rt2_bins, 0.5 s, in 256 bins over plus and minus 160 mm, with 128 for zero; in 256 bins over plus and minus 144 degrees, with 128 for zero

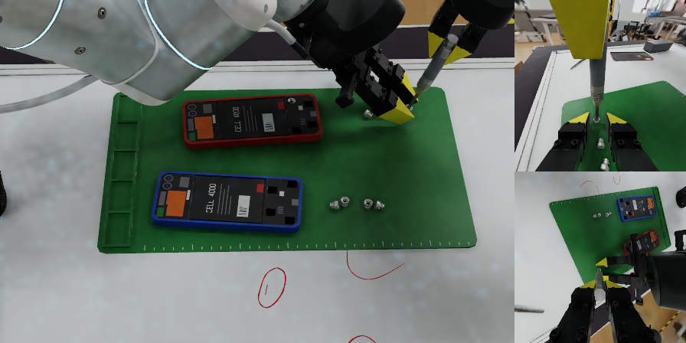R 850 -191 117, 5 31 -95, 36 88 31, 14. L 857 -161 38, -18 -67 -72, -97 26 0, 25. Camera -4 29 846, 68 -1 -73, -2 -100 0

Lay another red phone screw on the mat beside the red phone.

0 128 129 128 128 128 128 255 128 128 129 128 128 128 183
